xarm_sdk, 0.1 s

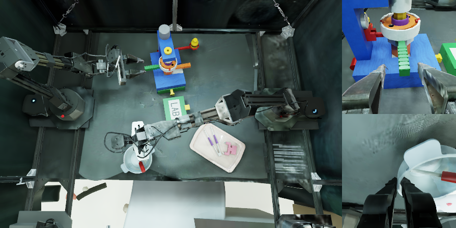R -175 157 54, -8 34 -94, -98 -19 1, 4. L 153 138 129, 19 -95 -25, -98 -20 -1, 41. Camera -300 20 983, 27 -1 -96, 1 -100 1
right.set_servo_cartesian([-175.4, 156.9, 53.5, 179.1, 20.6, -79.5])
right.set_gripper_position(50)
left.set_servo_cartesian([152.9, 138.0, 128.9, -177.6, -75.4, -80.9])
left.set_gripper_position(538)

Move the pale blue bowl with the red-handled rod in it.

right.set_servo_cartesian([-173.8, 161.3, 64.5, 179.4, 22.1, -79.8])
right.set_gripper_position(0)
left.set_servo_cartesian([152.9, 138.0, 128.7, -177.7, -75.5, -80.7])
left.set_gripper_position(528)
